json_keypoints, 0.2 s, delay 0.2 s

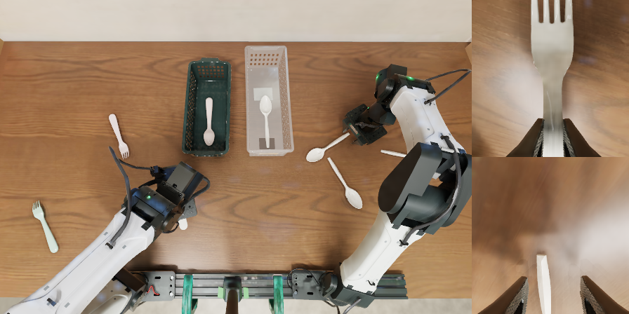R 412 -352 26, -4 8 -100, -86 -52 -1, 41. L 205 145 66, 14 7 -99, 25 -97 -3, 16. Camera 147 -6 750, 27 0 -96, 0 -100 0
{"right": {"points": [417.2, -361.9, 145.6, 438.1, -336.4, 26.3, 386.2, -367.6, 25.9]}, "left": {"points": [188.0, 136.8, 184.1, 209.4, 127.7, 65.0, 200.6, 162.2, 66.1]}}

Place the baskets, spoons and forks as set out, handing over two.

{"right": {"points": [421.7, -354.3, 122.7, 440.0, -327.2, 3.3, 389.2, -360.8, 3.4]}, "left": {"points": [170.6, 87.1, 185.7, 191.1, 83.3, 67.1, 187.9, 103.3, 67.6]}}
